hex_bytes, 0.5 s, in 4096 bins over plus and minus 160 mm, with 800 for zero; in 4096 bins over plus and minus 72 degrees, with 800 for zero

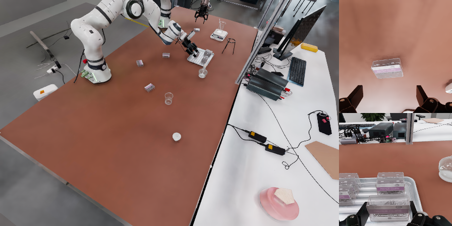R 306 800 1261, 74 53 -41, -49 0 -87, 67. L 398 782 1863, -19 80 -57, 96 3 -28, 89. Camera 860, 6 81 59, 100 -7 0

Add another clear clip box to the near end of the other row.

7FD801806800800800B0D8DA7D982478F7C37BC015
